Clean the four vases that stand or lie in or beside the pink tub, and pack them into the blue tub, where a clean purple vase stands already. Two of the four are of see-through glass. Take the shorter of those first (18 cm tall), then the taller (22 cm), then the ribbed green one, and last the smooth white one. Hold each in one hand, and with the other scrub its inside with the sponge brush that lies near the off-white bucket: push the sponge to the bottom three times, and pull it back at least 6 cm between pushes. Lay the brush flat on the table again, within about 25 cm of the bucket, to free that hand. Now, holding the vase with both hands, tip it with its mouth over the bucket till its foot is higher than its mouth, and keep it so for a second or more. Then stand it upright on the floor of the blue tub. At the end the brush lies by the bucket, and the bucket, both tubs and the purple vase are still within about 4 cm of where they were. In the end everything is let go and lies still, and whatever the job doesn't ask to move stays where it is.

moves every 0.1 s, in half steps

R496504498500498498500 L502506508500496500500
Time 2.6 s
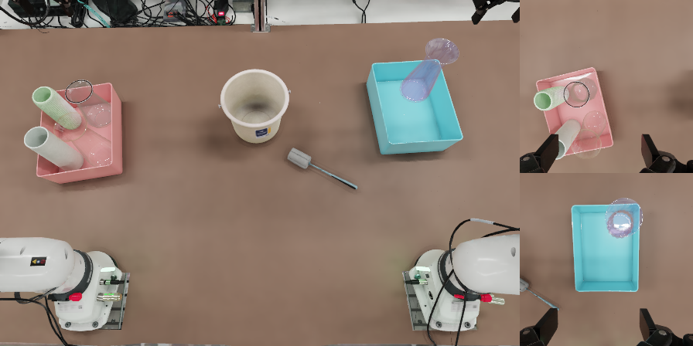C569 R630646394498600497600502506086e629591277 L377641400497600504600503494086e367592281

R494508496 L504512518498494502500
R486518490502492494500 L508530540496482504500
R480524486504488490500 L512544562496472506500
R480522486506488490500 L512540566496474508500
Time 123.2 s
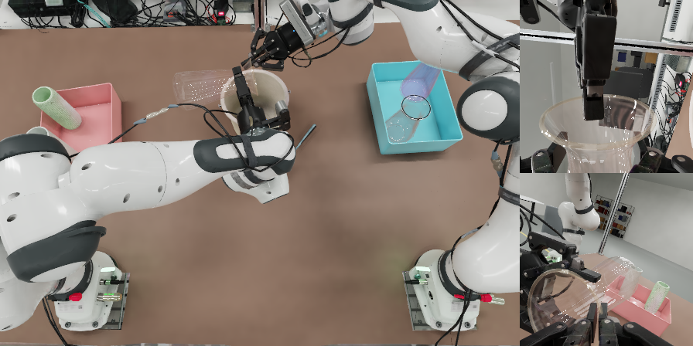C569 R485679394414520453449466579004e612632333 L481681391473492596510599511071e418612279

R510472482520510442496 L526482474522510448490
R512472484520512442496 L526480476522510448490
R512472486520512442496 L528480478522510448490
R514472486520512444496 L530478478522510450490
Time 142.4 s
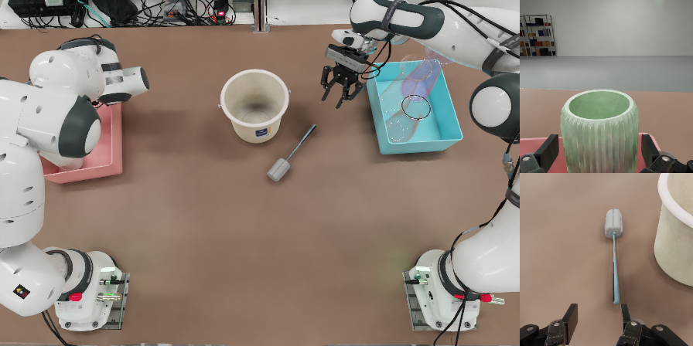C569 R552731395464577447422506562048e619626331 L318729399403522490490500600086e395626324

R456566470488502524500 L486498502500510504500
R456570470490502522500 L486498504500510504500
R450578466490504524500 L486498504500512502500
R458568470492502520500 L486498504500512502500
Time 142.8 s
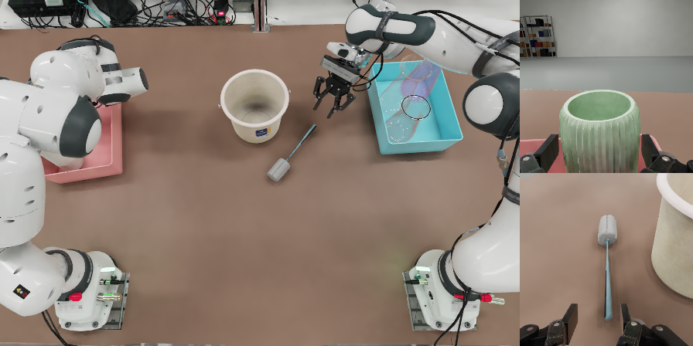C569 R546740391457571444422503562048e620632335 L317729399403522490490501600086e395626324

R466572470494502514500 L488496504500510502500
R472568472496502510500 L490496504500510502500
R476564474498502508500 L490496504500510502500
R478558474500500506500 L492496504500510502500
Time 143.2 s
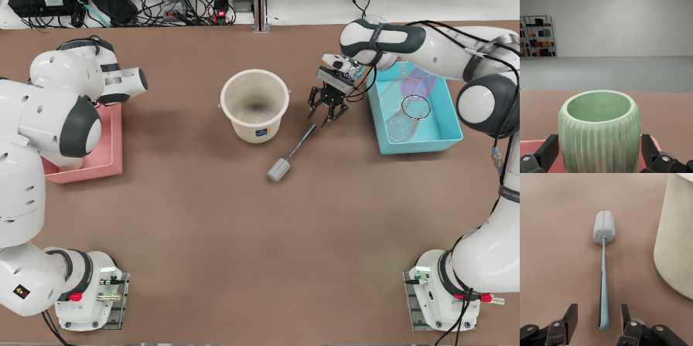C569 R543748389455569443422502563048e619636337 L316729399403522490490501600086e395626324

R482552476 L490496504500510502500
R484540480 L492496504500510502500
R486536482 L492496504500510502500
R488534482 L492496504500510502500
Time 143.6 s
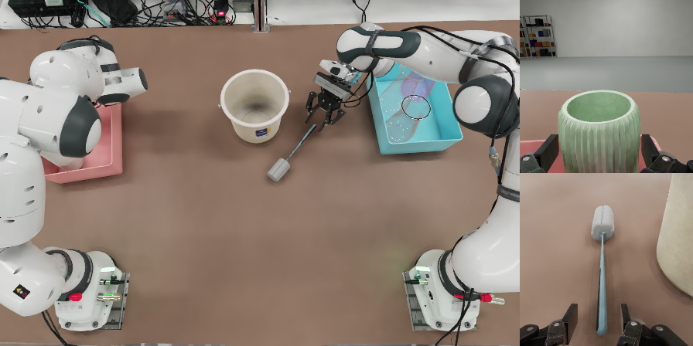C569 R541753387454568443422501563048e619639338 L316729399403522490490501600086e395626324

R488534482 L492496504500510502500e514496490
R488536482 L492496504500510502500e514496490
R488536482 L492494502500510504500
R488536482 L496496500500508504500
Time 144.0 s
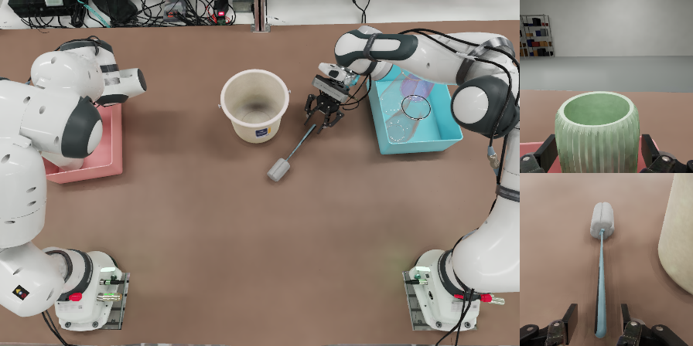C569 R540755386454568443422501563048e619640338 L316729399403522492492500600086e396626324

R490532482 L498496502500508504500
R492526484 L498496502500508502500
R494520486 L498496502500506502500
R494518488 L496496502500506502500
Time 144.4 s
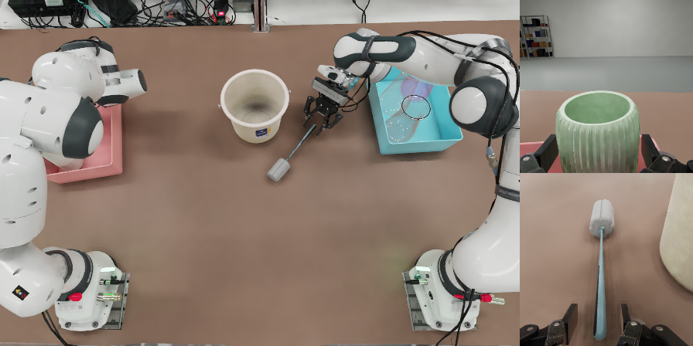C569 R540757386454568443422501563048e618640339 L316729399403522492492501600086e396626324

R494516488 L496496502500506502500
R494514488 L496496502500506502500
R496512490 L498496502500506502500
R496512492 L498496502500506502500
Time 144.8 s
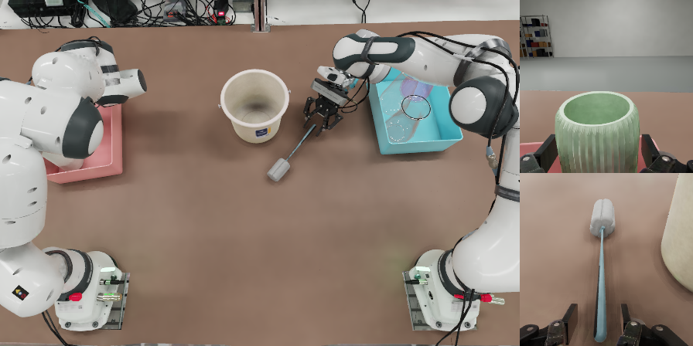C569 R540757385454568443422501563048e618640339 L316729399403522492492500600086e396626324

R496512492 L498496502500506502500
R496512492 L498496502500506502500
R496512492 L498496500500506502500
R496512492 L498496500
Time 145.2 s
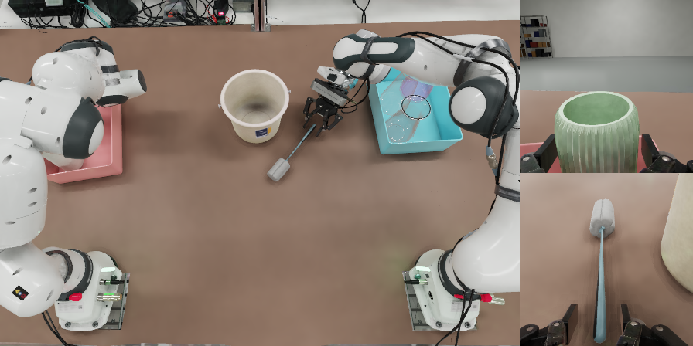C569 R539758385454568443422500563048e618640339 L315729399403522493493501600086e396626324

R498510494 L498496500
R500508496 L498496500
R502504498 L498496500
hold
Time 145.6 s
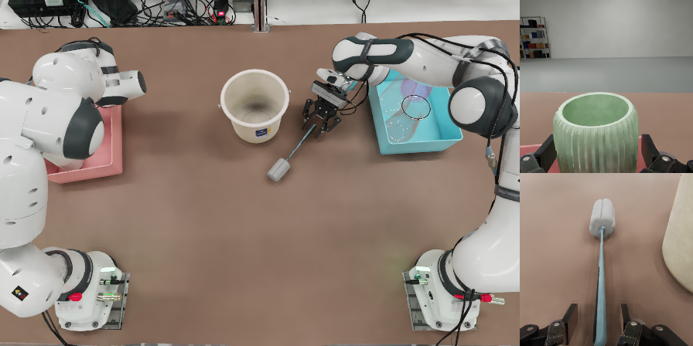C569 R539759384453567443422500563048e618641339 L315729400403522494494501600086e397626324

hold
R504500502
R504500502
hold
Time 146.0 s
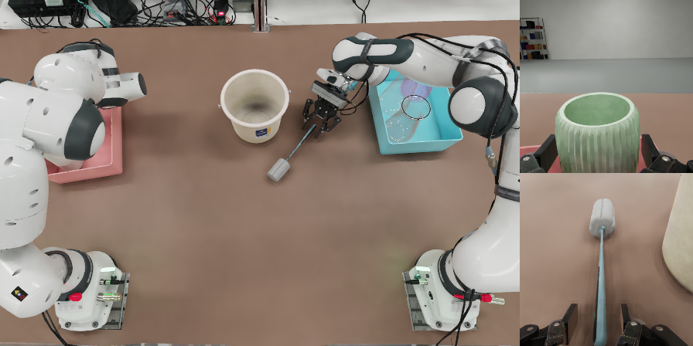C569 R539759384453567443422500563048e618641339 L315729399402521495495501600086e397626323

hold
hold
R502500500500500500460 L502498500500500500460
R502498500500500500460 L502498500500500500460
R502498500500500500460 L502498500500500500460
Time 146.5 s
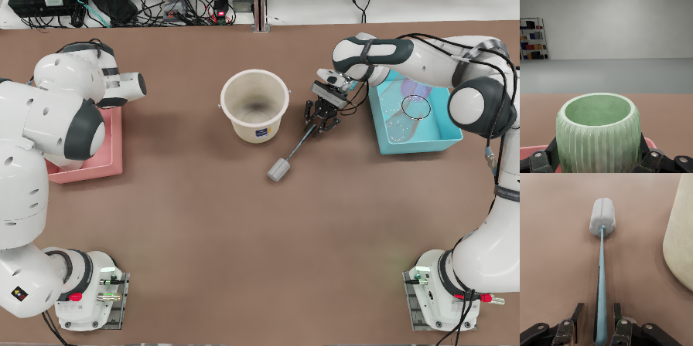C569 R539759384453567443422500563025e618641339 L315729399402521495495500600073e397626323

R502498500500500500467 L502498500500500498460
R502498500500500500483 L502498500500500498460
R500498500500500500492 L502498500500500498460
hold
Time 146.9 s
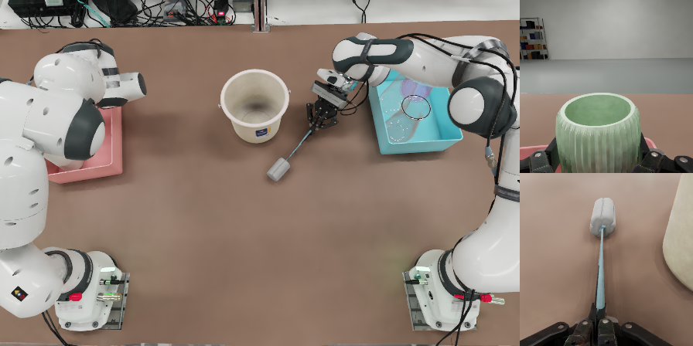C569 R539759384453567443422500563001e618641339 L315729399402521495495500600073e397626323

hold
hold
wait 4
R500490500 L508484498
R502484500 L514470496
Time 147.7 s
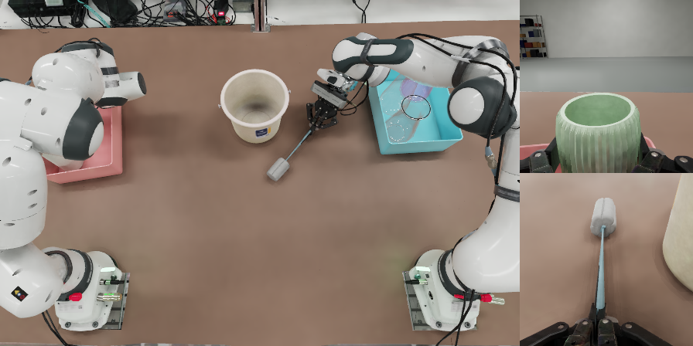C569 R539759384453567443422500563001e618641339 L316729400403522496496500600073e397625322

R502464500 L530438496
R502444500498500498499 L542408492
R506418498494502490499 L558376488496498504490
R510400494490504482499 L570358484494500506490
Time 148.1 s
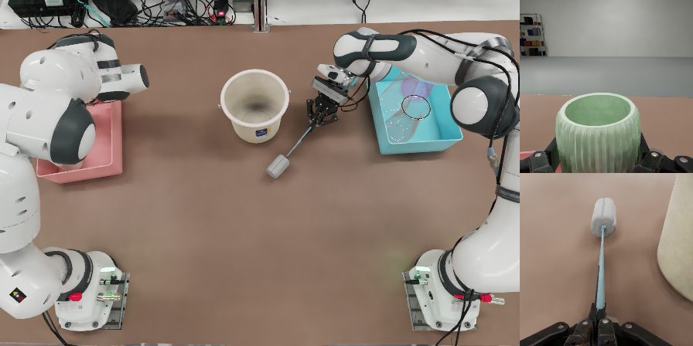C569 R539753385453568443423500563001e618638337 L322718400403522496496499600073e396619317

R512400494488508476499 L578378478490504508490
R514408492488508474499 L580404472484510512490
R516420492488508472499 L580430468480514514490
R518450492490506478499 L554456474484512514490
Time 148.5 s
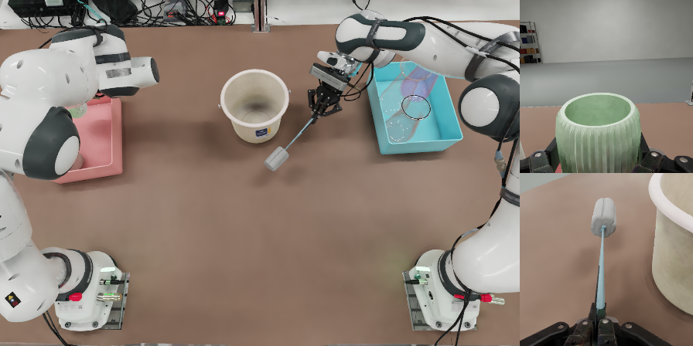C569 R539739385457569441426510566001e617631334 L335705398402520501501503600073e396611308

R520456494490506476499 L558464474482514516490
R520458496488506474499 L562464476480516518490
R520452498488506472499 L572460474478518520490
R520444500488506470499 L584460470478520520490
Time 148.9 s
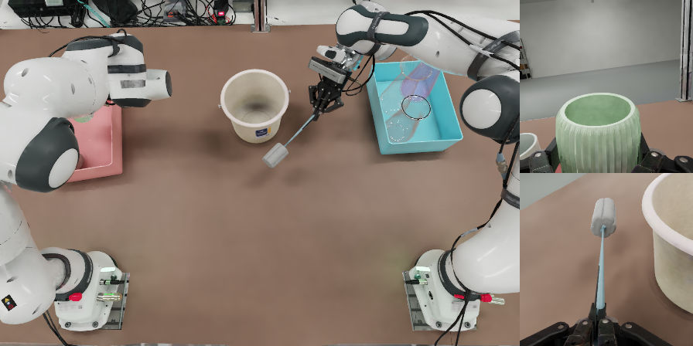C569 R539732384460568439430520568001e616628332 L344703394401514508510511599073e399609304

R522442500490506468499 L590460468478520520490
R526440500490506466499 L590462466478520518490
R526442500492506466499 L590466466478518518490
R526442500492506466499 L588468466480518518490
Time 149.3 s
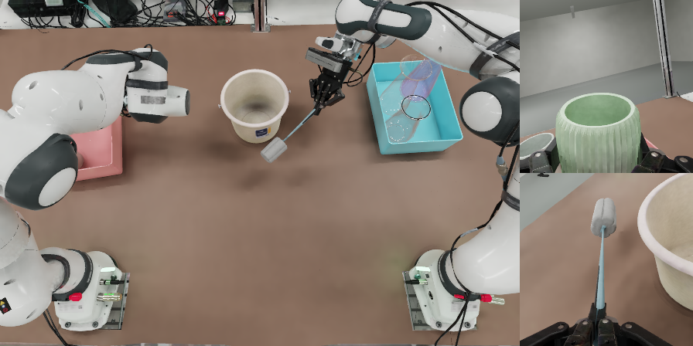C569 R539724383464569437434530569001e615626330 L357701390402510517519520596073e401608299

R526442500492506466499 L586470466480518518490
R526460500494504470499 L560472474484512514490
R526460502496506470499 L560474474486512514490
R526458500494506470499 L564476472484512514490
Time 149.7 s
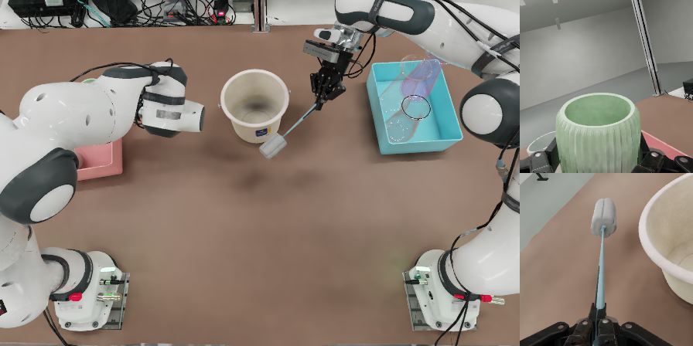C569 R539715382469569435441540571001e613625329 L370700385404507527528529592073e403607295

R526450498494508468499 L576478468484512516490
R526462502496504472499 L560478472486510514490
R526460502498506472499 L566480468486510514490
R526456500496506470499 L568484466486510514490
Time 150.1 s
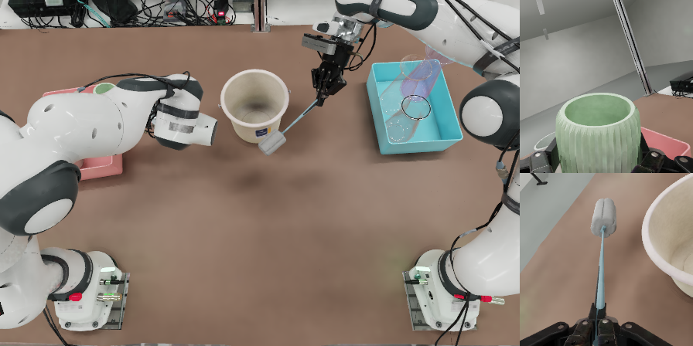C569 R539708382472569434447547571001e612623328 L381700382406505534534535587073e405606292

R526450498494508466499 L576486460484510514490
R524460500498506472499 L558486466488506512490
R522460500498506470499 L562488462488506514490
R522458498498508470499 L566492458486504514490
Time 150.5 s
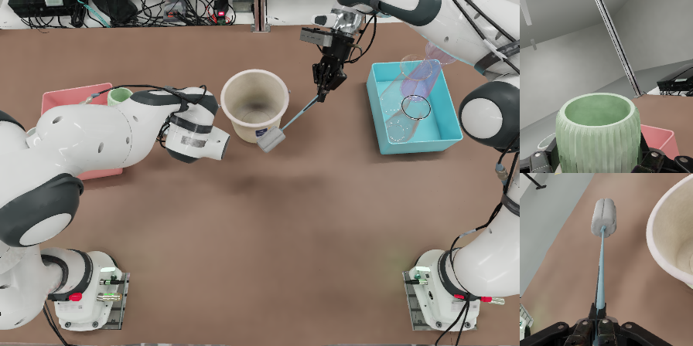C569 R539700380475569432454553571001e611623327 L391700378409503542540540583073e407607289

R522452496496510466499 L574498452484506514490e524512490
R524464502498506472499 L560498458488502512490e520512494
R522462502498508470499 L564502456488502512490
R522460500498508470499 L566504458486502514490
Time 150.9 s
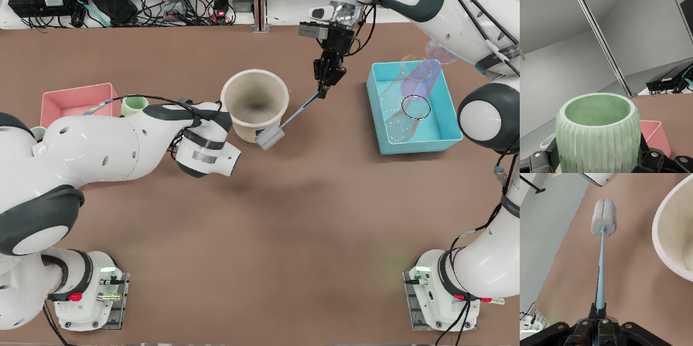C569 R538694379478569431461558571001e610622326 L400701374412503548544544578073e409607287

R520454498498510466499 L576506454484502514490
R520466500500508472499 L562504462488498514490
R518466500500510472499 L568508458488500514490
R518464498500510470499 L572516456488500514490
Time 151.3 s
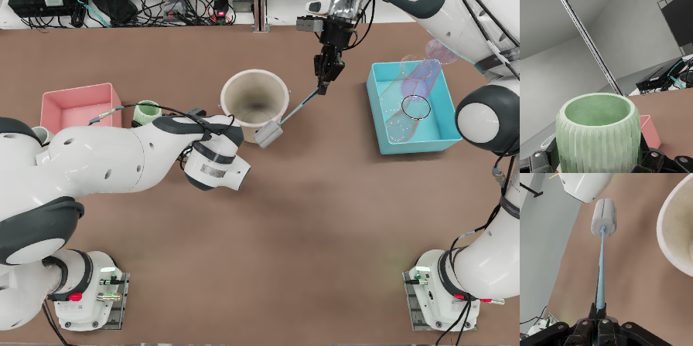C569 R537687377481569430471564571001e608622325 L411702369417504555549550571073e411607284

R516458494498512468499 L582522452486500516490
R516468498500510472499 L566520460488498516490
R514468498500510472499 L570522458488498518490
R512468496500512470499 L572526456488500518490
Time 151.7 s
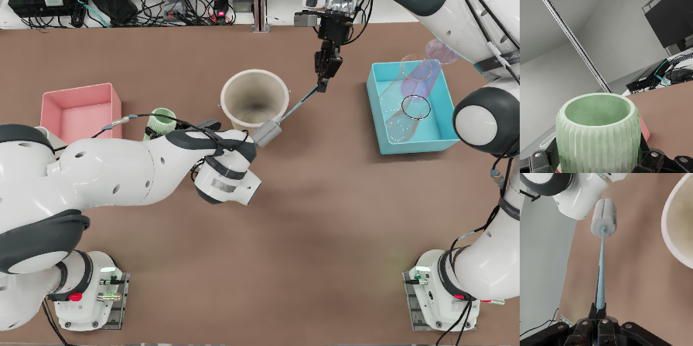C569 R536681375484570430480567571001e607622324 L421704364421504561553555565073e414609282

R510462492498514468499 L582530450488500518490
R512472498500512474499 L564526458490498516490
R508474496500514474499 L568528454490498516490
R506474496500516472499 L568532452488500518490
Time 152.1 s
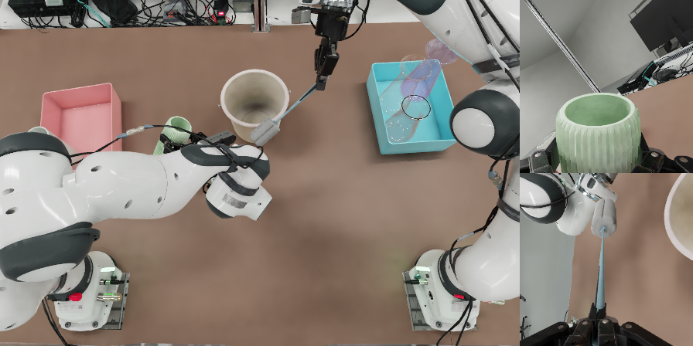C569 R535676373487570430490569571001e605622324 L431707359425504566555559559073e418611279

R504468490498518470499 L576536448486502518490
R506474494500514476499 L560530456488498518490
R502476492500514476499 L562532452488500518490
R500476490498516476499 L564534452488500520490
